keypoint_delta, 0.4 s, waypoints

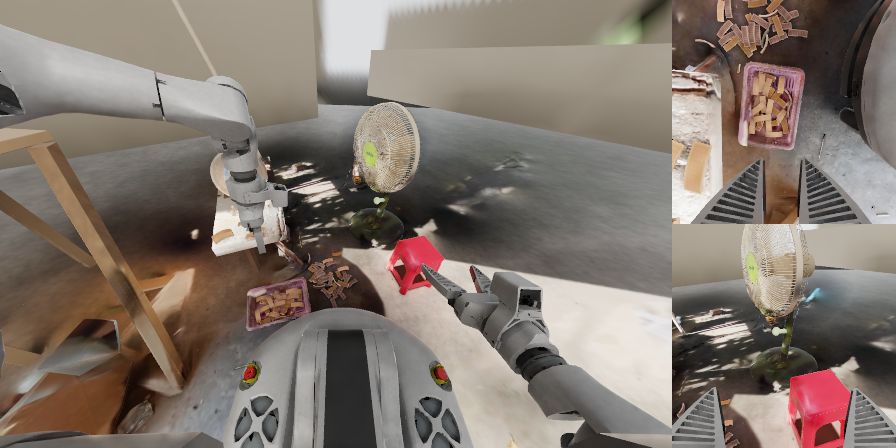R 301 424 294, 2 38 93, 100 1 -3, 119. L -239 454 404, -10 99 -3, 40 1 -92, 33. Base. Camera 978, 0 67 74, 100 0 0

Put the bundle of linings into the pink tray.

R500500500 L393463542524501504502501502 B500500500
